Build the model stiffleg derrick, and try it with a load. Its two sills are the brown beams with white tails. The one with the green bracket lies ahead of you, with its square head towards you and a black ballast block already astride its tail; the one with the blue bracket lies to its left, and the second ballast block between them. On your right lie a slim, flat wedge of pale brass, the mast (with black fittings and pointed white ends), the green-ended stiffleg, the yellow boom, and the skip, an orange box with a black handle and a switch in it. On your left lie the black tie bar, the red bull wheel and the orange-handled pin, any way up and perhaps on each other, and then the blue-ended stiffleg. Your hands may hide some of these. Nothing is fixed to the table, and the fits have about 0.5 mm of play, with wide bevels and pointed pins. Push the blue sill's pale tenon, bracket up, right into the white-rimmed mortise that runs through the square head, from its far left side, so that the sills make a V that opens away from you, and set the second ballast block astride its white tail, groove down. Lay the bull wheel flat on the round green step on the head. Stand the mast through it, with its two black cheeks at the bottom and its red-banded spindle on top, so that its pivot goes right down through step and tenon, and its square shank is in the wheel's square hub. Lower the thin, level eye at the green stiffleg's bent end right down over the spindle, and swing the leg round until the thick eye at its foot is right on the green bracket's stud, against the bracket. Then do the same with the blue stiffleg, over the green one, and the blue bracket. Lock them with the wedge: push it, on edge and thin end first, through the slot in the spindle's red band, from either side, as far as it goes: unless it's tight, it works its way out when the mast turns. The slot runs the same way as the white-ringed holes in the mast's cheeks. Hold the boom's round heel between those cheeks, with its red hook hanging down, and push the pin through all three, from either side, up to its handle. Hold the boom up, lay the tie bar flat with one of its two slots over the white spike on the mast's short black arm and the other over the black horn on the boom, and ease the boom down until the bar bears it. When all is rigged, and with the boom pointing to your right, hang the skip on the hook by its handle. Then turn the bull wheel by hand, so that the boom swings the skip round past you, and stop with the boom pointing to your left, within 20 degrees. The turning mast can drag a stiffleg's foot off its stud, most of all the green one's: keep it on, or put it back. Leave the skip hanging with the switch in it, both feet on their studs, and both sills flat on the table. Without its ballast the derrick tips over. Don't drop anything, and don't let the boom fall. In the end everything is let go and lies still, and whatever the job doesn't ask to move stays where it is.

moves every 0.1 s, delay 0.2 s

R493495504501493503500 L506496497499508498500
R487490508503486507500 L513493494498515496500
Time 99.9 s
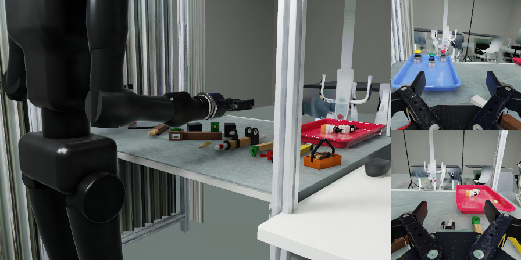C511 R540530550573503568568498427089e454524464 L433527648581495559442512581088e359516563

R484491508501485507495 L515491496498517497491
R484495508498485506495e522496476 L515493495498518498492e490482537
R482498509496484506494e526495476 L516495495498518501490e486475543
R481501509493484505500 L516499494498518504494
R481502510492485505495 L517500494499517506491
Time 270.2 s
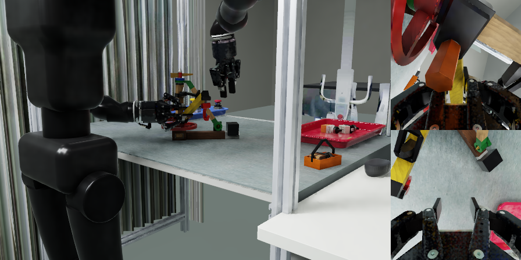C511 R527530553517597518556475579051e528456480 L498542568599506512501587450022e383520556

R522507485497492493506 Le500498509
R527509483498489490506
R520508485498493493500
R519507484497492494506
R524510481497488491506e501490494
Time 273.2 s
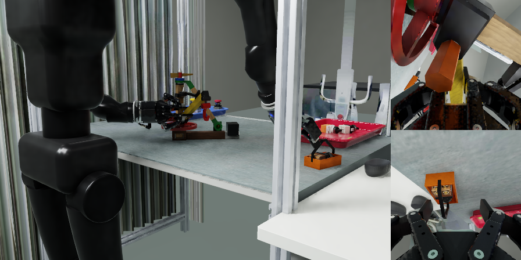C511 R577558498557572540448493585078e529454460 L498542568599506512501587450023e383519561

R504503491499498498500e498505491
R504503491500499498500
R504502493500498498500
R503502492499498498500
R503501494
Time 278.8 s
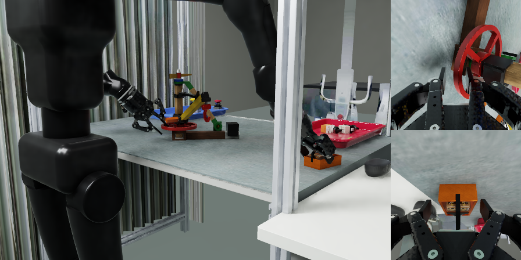C511 R585569496558570542443497582078e527466464 L474560580565573521431568477032e374511580

R500501502500499500484 L500500501500500500484
R500501502501500500484 L499500501500500500485
R499501502501500501484 L500500501500500500487
R499500502500500501484 L499501500500500500490
R500499501500500500484 L499501500500500500495
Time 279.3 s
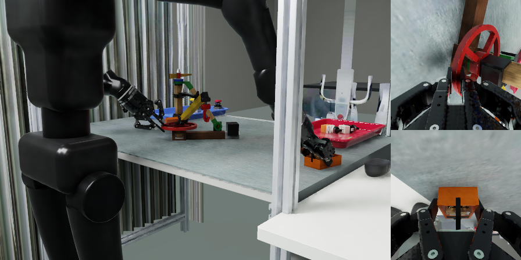C511 R585570496557570543443496582055e527468465 L474560580566573521431569477013e374511580

R500499501500500500484 L499501500500500500495
R501500501500500500492 L499501500500500501495
R501500501500500500492
R500492500500500500492 L500501498500495500490
R499486500 L501501496500490500490
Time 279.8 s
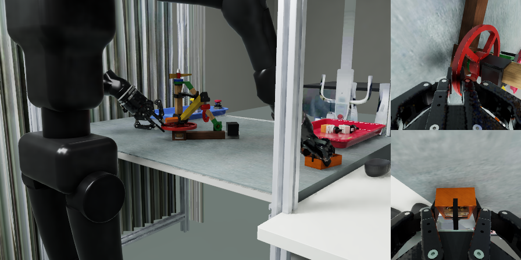C511 R585569496557570543443497582053e527467465 L474560580566573521431569477013e374511579

R502483499 L502501494499490500490
R502489500 L502501495499495500490
R502492500 L501501496499496500490
R501492499 L501501496499496500490
R501491499 L502501496499496500490
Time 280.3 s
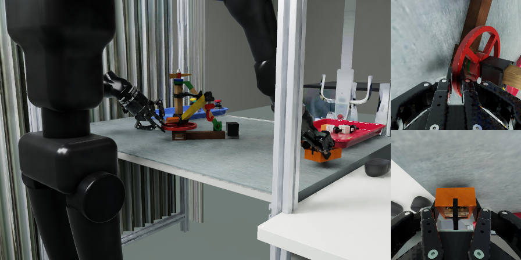C511 R584564497557570543443497582053e528462463 L475560579562572530435569469013e375514574

R501492499 L502500496499496500490
R501492499 L502501496499496500490
R502492499 L502501496499496500490
R502493499 L501501497499496500490
R501496499 L501501497
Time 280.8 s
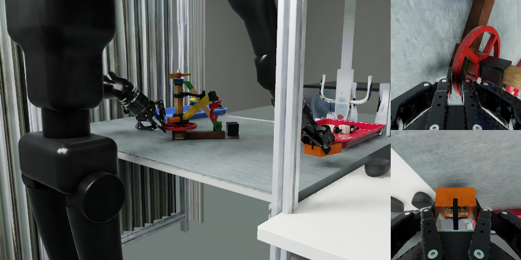C511 R584560496557570543443497582053e528459462 L475560578560572534437569464013e377516571

L501501498
hold
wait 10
R487500508
R474499516
R471498519
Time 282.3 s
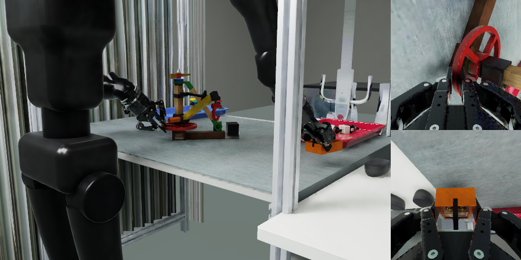C511 R583559497558570542443498582053e529457461 L475560578559573535438569463013e377516569

R472497519501498501490
R470497520
R471498519
R470498520
R469498521
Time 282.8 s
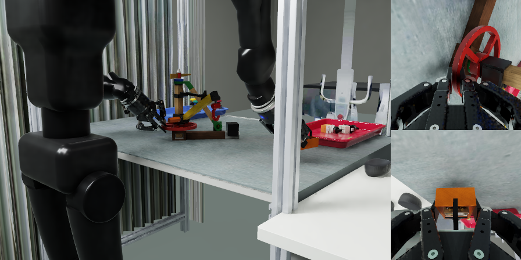C511 R568558505557570543442497581053e529455463 L475560578559573535438569463013e377516569

R470498521e500504505
R470498521501498500490e500504506
R468500519
R468501518
R468500519500498502490
